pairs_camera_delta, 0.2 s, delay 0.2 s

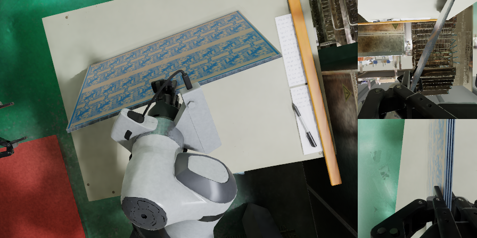R -13 -72 752, 11 -61 78, 32 77 55, 10. L -401 3 849, 93 -33 14, -31 -94 -14, 88. Camera 1867, -6 12 -99

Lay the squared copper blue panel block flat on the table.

R: position x=+5 y=+10 z=+5 rotation rx=+0.2 ry=-0.6 rz=-0.1 grip=-10 | L: position x=+0 y=+0 z=+0
